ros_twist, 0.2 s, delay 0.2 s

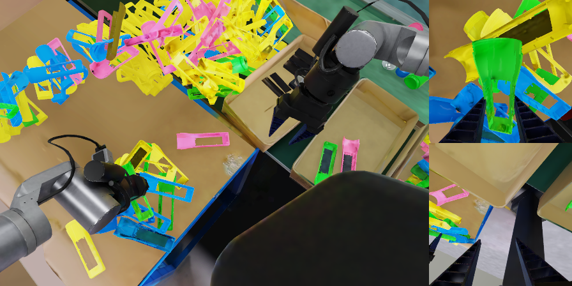R 288 -260 197, -3 47 -88, -72 -63 -30, 58. L 382 134 121, 18 -16 -97, -13 -98 13, 42. Camera 153 28 878, 29 -18 -94, -53 -85 0

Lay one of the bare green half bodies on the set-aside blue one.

right_twist: {linear: {x: 0.130, y: 0.238, z: 0.067}, angular: {x: 0.27, y: -0.11, z: -0.05}}
right_gripper: {position: 0.059}
left_twist: {linear: {x: 0.124, y: 0.186, z: 0.054}, angular: {x: 0.39, y: 0.14, z: -0.80}}
left_gripper: {position: 0.000}
